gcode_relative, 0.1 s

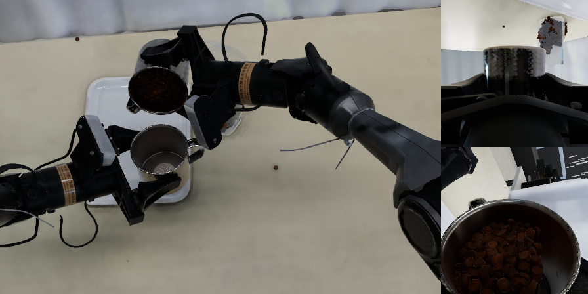R 454 42 219, 39 85 -34, 36 20 91, 79. L 363 55 141, 34 -88 -32, 93 37 -2, 79. Camera 6 -8 836, 47 -4 -88, -9 -100 -1

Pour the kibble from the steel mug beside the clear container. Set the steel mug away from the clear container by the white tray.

T1 G91 G1 X-4.3 Y1.5 Z1.7 A-0.3 B-4.0 C0.7 S37.6
T2 G91 G1 X0.7 Y0.3 Z0.4 A0.0 B0.0 C0.0 S38.7
